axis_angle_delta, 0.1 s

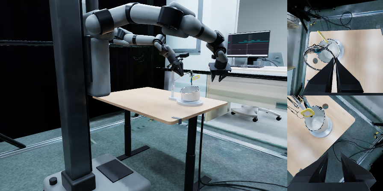R 486 -411 180, 38 38 -85, 70 -71 0, 35. L 474 -190 192, 24 -48 -84, -97 -6 -24, 6. Camera -503 -929 316, 65 73 -21, 75 -67 0

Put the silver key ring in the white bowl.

right position: 0.0 0.0 0.0; gripper: 3.6
left position: 0.5 -0.5 0.2; rotation: -0.26 0.19 0.95 1.5; gripper: 0.0
